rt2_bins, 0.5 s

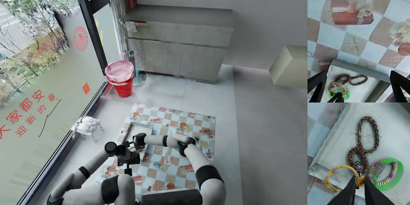R 452 146 80, 10 13 -99, 97 22 13, 13. L 309 196 148, 2 4 -100, -2 100 4, 89. Camera -87 42 1148, 67 -3 -74, -9 -100 -3

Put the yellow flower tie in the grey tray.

0 143 170 107 132 125 129 229 128 128 128 128 128 128 2
